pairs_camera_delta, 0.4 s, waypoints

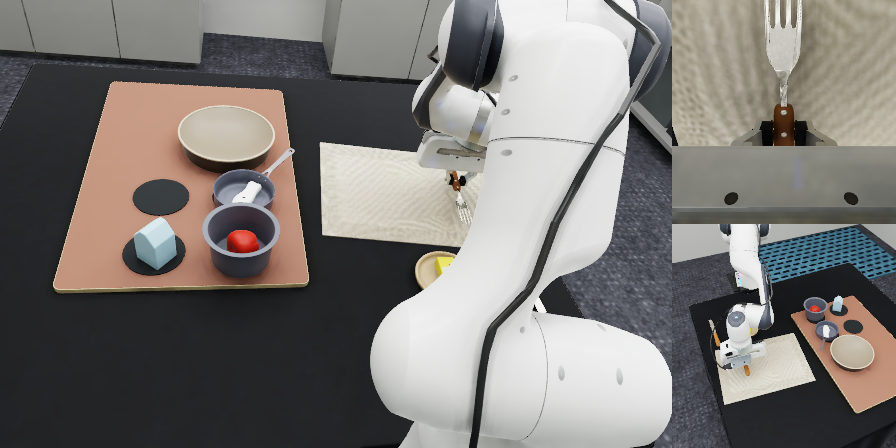R 261 -96 1130, -15 71 69, -99 -8 -13, 18. Camera 727, 15 -71 -69

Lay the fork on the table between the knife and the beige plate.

position x=+41 y=+102 z=-110 rotation rx=+0.3 ry=-2.3 rz=-2.4 grip=-18
